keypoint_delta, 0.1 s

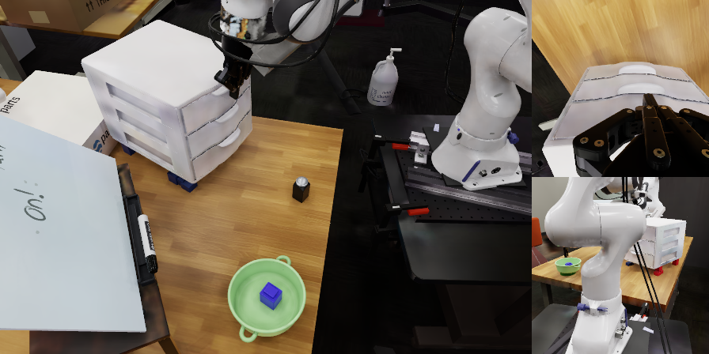R -72 511 717, -16 98 11, -57 0 -82, 1. Camera 789, 0 74 67, 100 0 0

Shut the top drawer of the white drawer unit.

R498496500520499535474499469
